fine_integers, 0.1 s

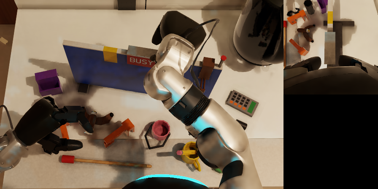R 404 23 225, 4 50 -87, 100 -7 1, 29, tips -30 65 127, -27 101 122, -56 44 54. L 217 152 168, -8 -81 -58, 71 -45 53, 29, tips 7 68 131, 4 103 134, 43 41 59. Camera 16 30 871, 40 2 -92, 10 -100 2
40350,2263,22529,-19955,-18736,-5434,2895,-3018,6461,12672,-2718,10123,12226,-5605,4433,5385,21724,15157,16846,20843,8307,-5261,2877,698,6794,13062,373,10319,13427,4300,4095,5869

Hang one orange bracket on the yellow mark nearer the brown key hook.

39217,970,23898,-18638,-18950,-6619,3570,-3014,6508,12664,-2698,10062,12212,-5605,4433,5384,22465,13552,13958,23654,5208,-3709,2729,689,6867,13047,373,10321,13427,4300,4095,5865
